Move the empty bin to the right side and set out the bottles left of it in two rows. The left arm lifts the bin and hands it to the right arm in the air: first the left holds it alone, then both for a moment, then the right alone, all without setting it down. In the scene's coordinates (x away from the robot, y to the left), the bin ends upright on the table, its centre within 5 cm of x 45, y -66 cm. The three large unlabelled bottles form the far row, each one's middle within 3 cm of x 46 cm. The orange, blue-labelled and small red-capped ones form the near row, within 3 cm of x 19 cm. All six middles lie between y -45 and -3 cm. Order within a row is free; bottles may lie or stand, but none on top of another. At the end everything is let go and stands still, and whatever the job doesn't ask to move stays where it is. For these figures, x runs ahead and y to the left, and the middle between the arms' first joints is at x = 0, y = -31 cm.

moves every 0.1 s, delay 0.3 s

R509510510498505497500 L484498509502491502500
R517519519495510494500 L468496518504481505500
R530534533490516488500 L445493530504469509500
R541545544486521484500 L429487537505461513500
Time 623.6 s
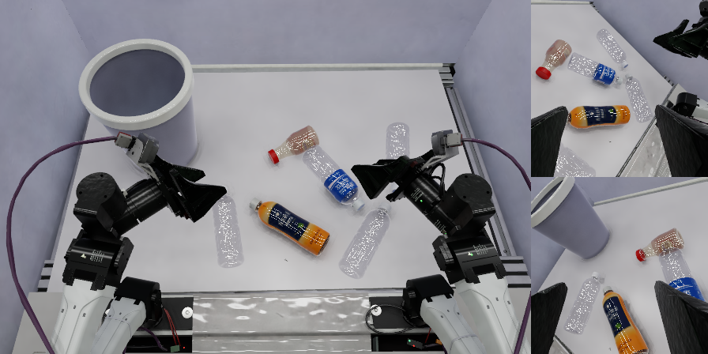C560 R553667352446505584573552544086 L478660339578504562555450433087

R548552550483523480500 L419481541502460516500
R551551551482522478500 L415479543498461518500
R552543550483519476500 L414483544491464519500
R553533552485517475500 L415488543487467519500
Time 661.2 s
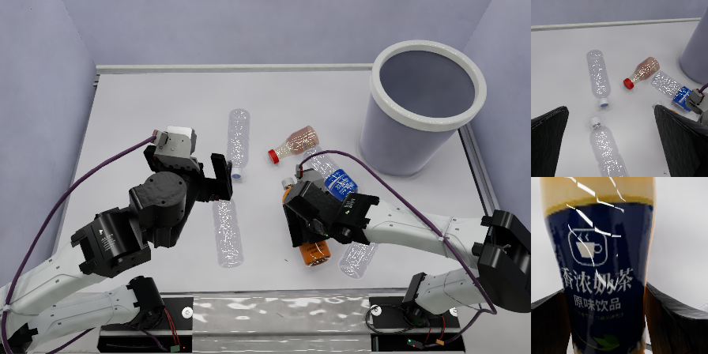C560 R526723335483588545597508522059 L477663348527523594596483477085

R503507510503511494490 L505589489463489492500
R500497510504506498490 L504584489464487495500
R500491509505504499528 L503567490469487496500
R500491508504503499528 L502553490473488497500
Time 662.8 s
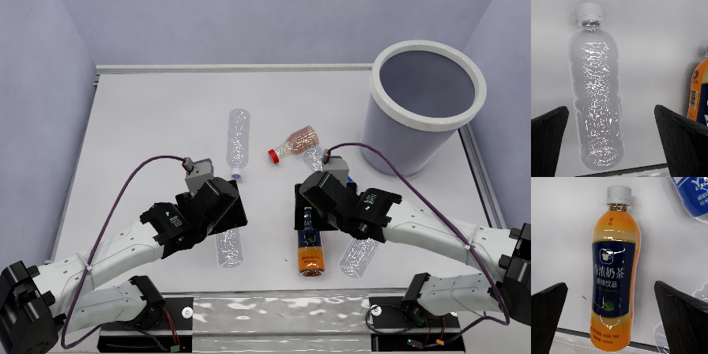C560 R534711346482579558598513512086 L479711344516574565595471510085

R512492567511472485500 L496503499498498500500
R512491567512471485500 L496503499498498500500
R510489560512473488500 L496503499498498501500
R507488553512475489500 L497503498
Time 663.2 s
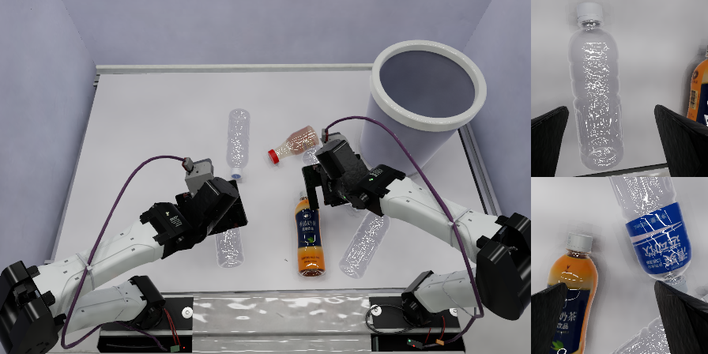C560 R542714363485581557595496530086 L479711344516574565595471511085

R501486538510481494500 L498502498
R497485526509487497500 L499501499
R495485517507492500500 L499501499
R496485514506496501500
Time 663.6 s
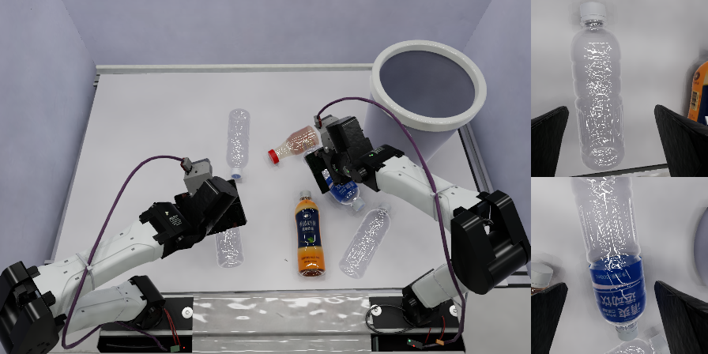C560 R547716376483580557586483548086 L479711344515575565595471512085

R496486513505498502500
R497486513505499502500
R497486513505499502500
R497486512505499502500
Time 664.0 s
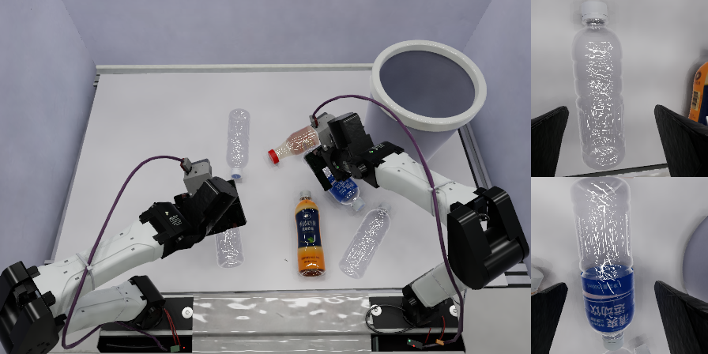C560 R546716377482580558582481553086 L478711343514575565595471512085

R496486512505499503500
R496486513505499503500
R496486512505499503500
R497486512505500503500 L501498501
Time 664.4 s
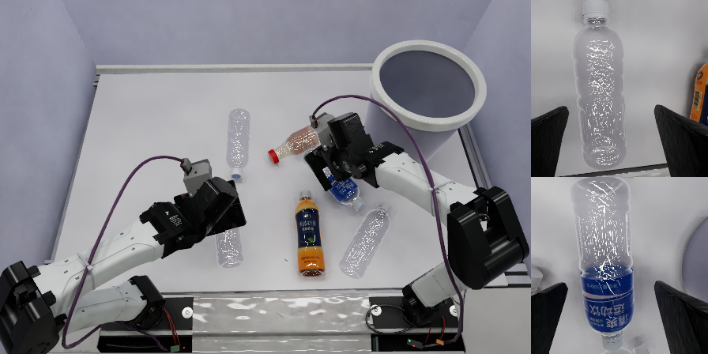C560 R546716377482580558582480554086 L478712343514576564595472513085

R497486512505500502500 L501498501
R497486512505500502500 L501498501
R497486512505500502500 L501498501
R497486512505500502500 L501498501
R497486512505500503500 L501498501
R497487511504500502500 L501498501
R498490509503499502500 L501498501
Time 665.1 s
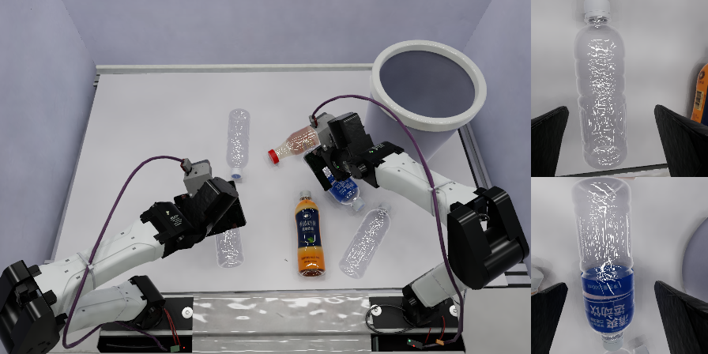C560 R546715378481579558582481554086 L478712343513576564595472513085

R499491508503500502500 L501498501
R500492508503500501500 L501498501
R500492507 L501498501
R500492507 L500498501
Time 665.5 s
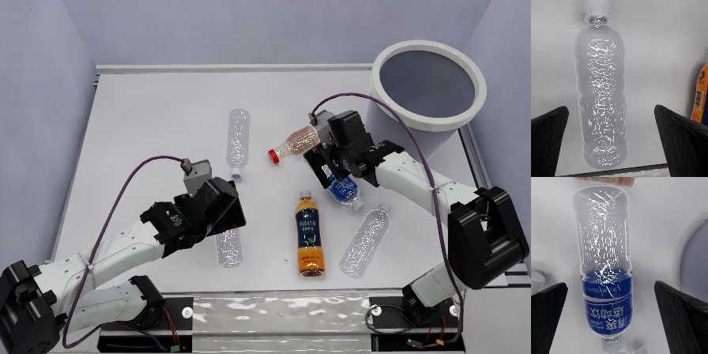C560 R545714378480578559582480554086 L478712343513576564595472513085

R500492507 L500498501
R500492507 L500498501
R500509508498500499500 L502516500494500506500
R501526509492500496500 L504533499488500513500
R501540507488500494500 L504546499484500518500
R502549502486500492500 L502551497483500520500
R503540498488500494500 L499539497487500515500
R502527498492499496500 L500524500492499510500
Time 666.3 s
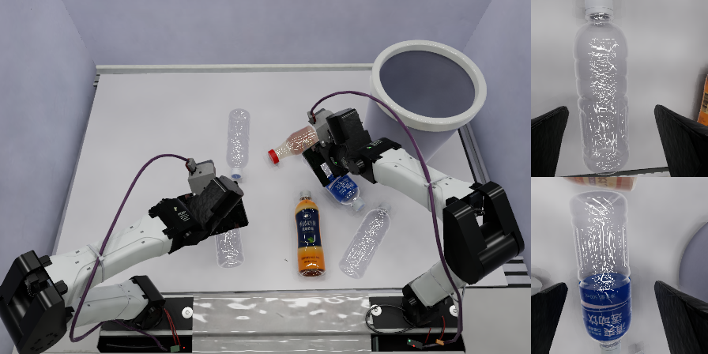C560 R545719381483581556582481554086 L479720343505583556597484515085

R501512499495499498500 L500511501496499505500
R501504499 L500504501
R501501499499500500460 L499500500500500501460
R502501498498500499460 L499498500500500500460
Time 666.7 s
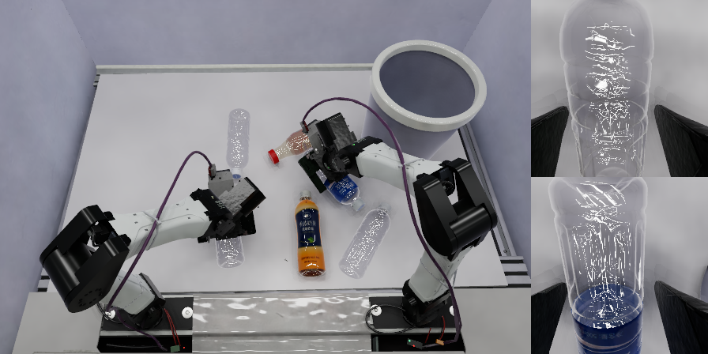C560 R546731381487588547581482556086 L479732342492589545599500516085

R502502497498500499460 L499498500500500500460
R502502497498500499460 L499498500500500500460
R502502497498500499460 L499498500500500500460
R502502497498500499460 L499499500500500500460
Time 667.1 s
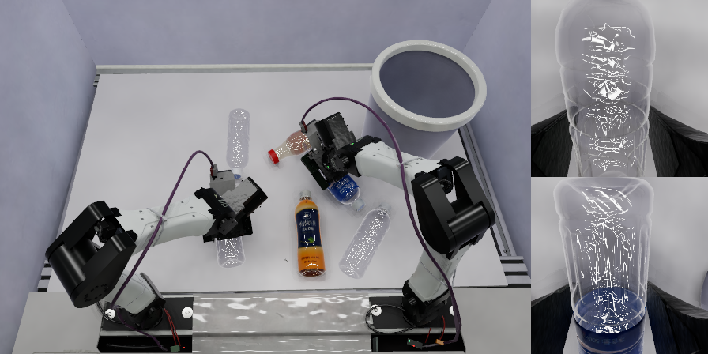C560 R545730381487587547580482557065 L479732342492589545599501517065

R502484497503500502490 L500479500506500493490
R502465496509500505490 L501459500513500485490
R502447496514500508490 L501441500519500478490
R502432495518500510490 L497435498521500476490
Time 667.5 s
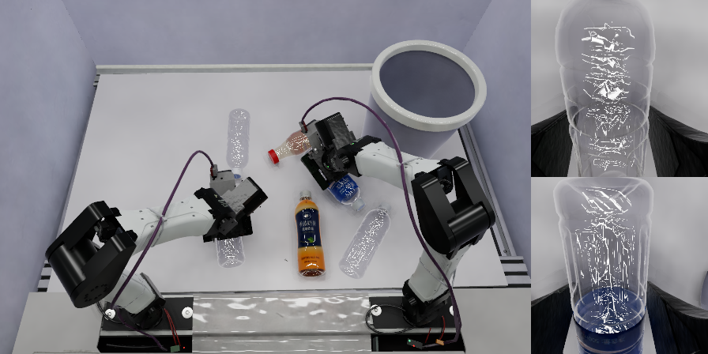C560 R545730381487587547580482557065 L479732343492589545599500517065

R502448495514500508490 L494462495513500485490
R503474495508500505490 L493490494504500495490
R504500493 L492512494498500503490
R504510493 L492518494496500505490
